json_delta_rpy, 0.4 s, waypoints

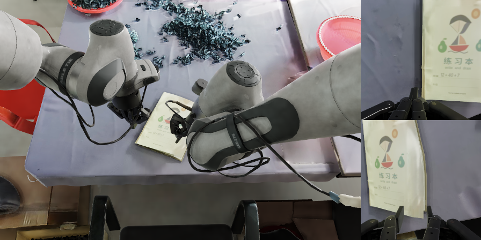R 479 -4 69, 11 28 -95, -34 -89 -30, 40. L 540 146 61, -2 -6 -100, -36 -93 7, 1. Camera 19 13 871, 55 0 -83, 2 -100 2

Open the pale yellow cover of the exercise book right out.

{"right": {"position": {"x": 1.9, "y": 2.0, "z": -4.0}, "rotation": {"roll": 0.2, "pitch": -0.2, "yaw": -0.4}}, "left": {"position": {"x": 0.8, "y": -0.4, "z": -0.1}, "rotation": {"roll": 0.1, "pitch": -0.1, "yaw": -0.4}, "grip": 0.00}}
